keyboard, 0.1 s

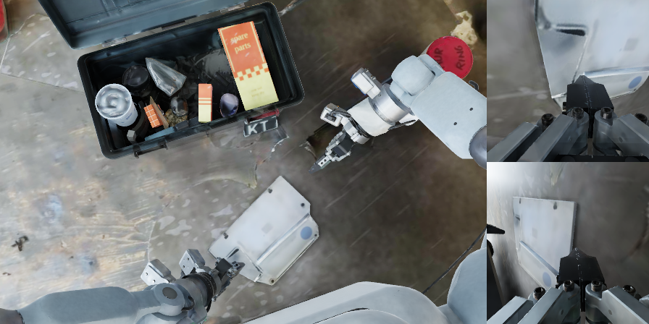R 149 1320 196, -62 60 -51, 32 79 53, 0. L -3 1318 -6, 48 84 27, 46 -50 74, 0. Camera 1358, 0 99 16, 100 0 0

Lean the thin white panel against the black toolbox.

R> a3 f2 s5 L> a2 f2 s4
